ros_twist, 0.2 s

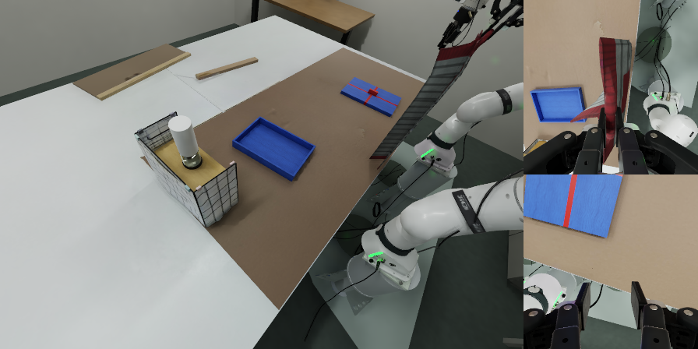R 311 -571 327, 0 0 -100, 34 -94 0, 40. L 214 88 554, 14 1 -99, -99 -4 -14, 12. Camera 264 981 717, 32 -49 -81, -74 -66 11

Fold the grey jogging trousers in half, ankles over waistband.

right_twist: {linear: {x: 0.000, y: 0.000, z: 0.000}, angular: {x: 0.00, y: 0.00, z: 0.00}}
right_gripper: {position: 0.040}
left_twist: {linear: {x: -0.042, y: 0.001, z: -0.006}, angular: {x: -0.02, y: 0.06, z: -0.01}}
left_gripper: {position: 0.000}
